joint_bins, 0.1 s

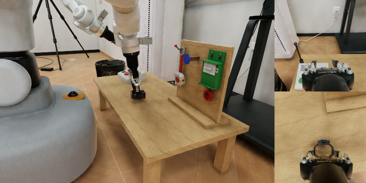R joints 4 63 -66 91 150 -8 74, 458 -55 258, 12 -3 -99, -22 -98 0, 66. L joints -34 -34 104 -121 -107 -18 -55, 537 227 408, 82 2 -58, 3 -100 0, 54. Camera 162 -740 559, 37 85 -36, 92 -40 0

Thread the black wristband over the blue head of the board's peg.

131 121 126 143 117 137 131 137 128 128 128 128 128 128 128 137
